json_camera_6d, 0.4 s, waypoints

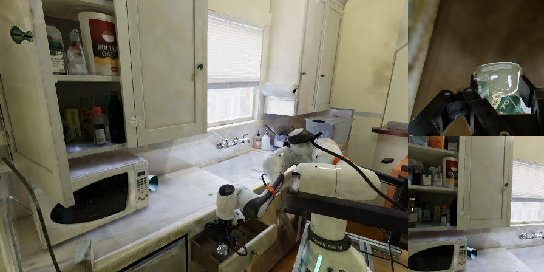R 94 543 1031, -1 93 38, -88 -19 44, 52. Camera 632, 0 -97 -24
{"arm": {"position": [0.094, 0.543, 1.031], "rotation": [-0.477, 0.326, -0.816, -0.879, -0.185, 0.439], "gripper": 0.052}}

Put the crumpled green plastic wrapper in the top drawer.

{"arm": {"position": [0.082, 0.554, 1.032], "rotation": [-0.469, 0.308, -0.828, -0.883, -0.203, 0.424], "gripper": 0.019}}
